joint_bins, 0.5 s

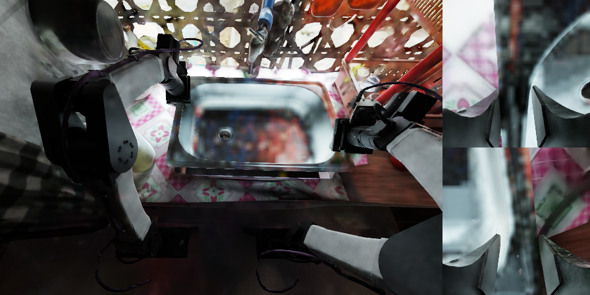R joints -34 85 54 -25 -5 -25, 294 -401 84, 52 -23 -82, -16 -97 17, 48. L joints -6 121 98 -40 -1 -5, 479 159 70, 44 -3 -90, -2 -100 3, 33. Camera 56 7 558, 43 0 -90, 1 -100 1

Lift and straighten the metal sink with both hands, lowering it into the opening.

129 129 124 133 127 130 20 128 130 125 133 127 128 0
